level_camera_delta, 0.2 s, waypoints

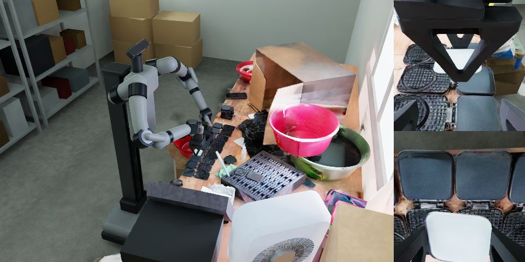R 2 1193 1537, -1 100 -1, 34 1 94, 47. L 26 1196 1600, -32 28 -90, -94 -1 34, 65. Camera 1272, 0 56 83, 100 0 0

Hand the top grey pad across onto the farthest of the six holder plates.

R500499500500500500497 L494499481500500500502
